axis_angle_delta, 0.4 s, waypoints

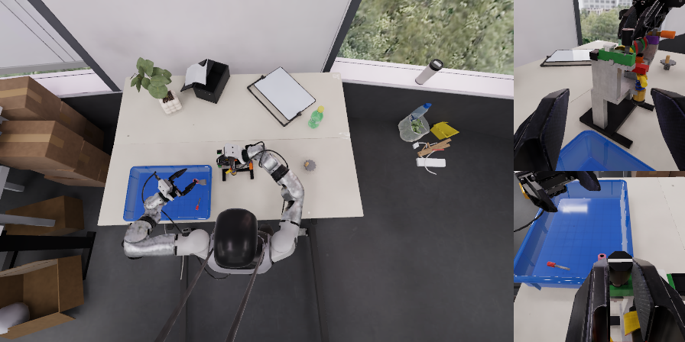R 317 100 217, -8 91 -41, 100 9 -1, 15. L 257 216 198, 69 -73 -5, -73 -69 -1, 60. Camera 19 -43 1053, 30 0 -95, 3 -100 1

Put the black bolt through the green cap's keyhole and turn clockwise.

right position: 0.0 0.1 -0.5; rotation: 0.75 0.57 0.34 0.3; gripper: 0.0
left position: 0.0 0.0 0.0; rotation: -0.68 0.13 -0.72 0.5; gripper: 6.0
